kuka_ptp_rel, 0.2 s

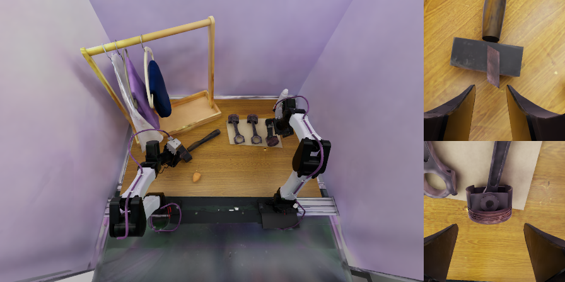R joints -6 105 84 -52 -3 -12, 374 -338 102, 29 3 -96, 11 -99 0, 86. L joints 0 61 24 -7 34 28, 263 229 73, 60 -55 -59, -67 -74 1, 40. Camera -143 40 976, 49 0 -87, -1 -100 0

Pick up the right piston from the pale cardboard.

R: PTP_REL {A1 0.38, A2 2.38, A3 -2.72, A4 4.99, A5 0.12, A6 0.35}
L: GRIP(40.1)
